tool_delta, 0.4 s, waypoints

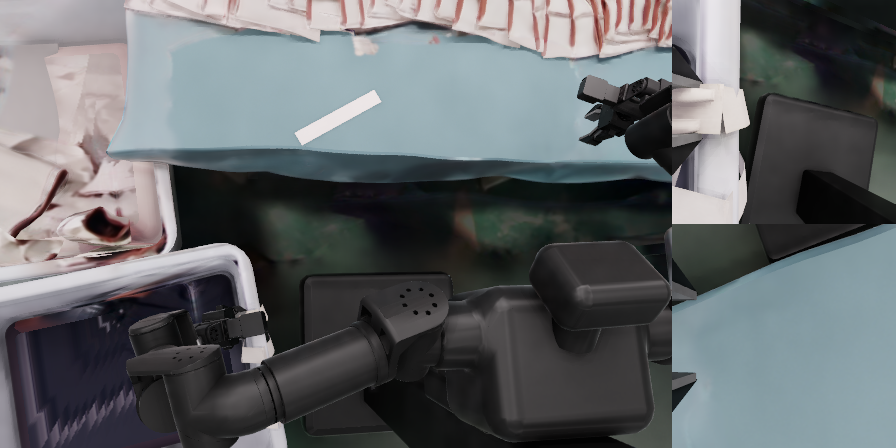R 788 1048 388, 0 100 0, 32 0 95, 54. L -33 1191 -73, 41 91 9, 21 0 -98, 32. Camera 1149, 16 98 13, 99 -16 0

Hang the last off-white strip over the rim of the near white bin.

R501499499500499500499 L500500500500500500522
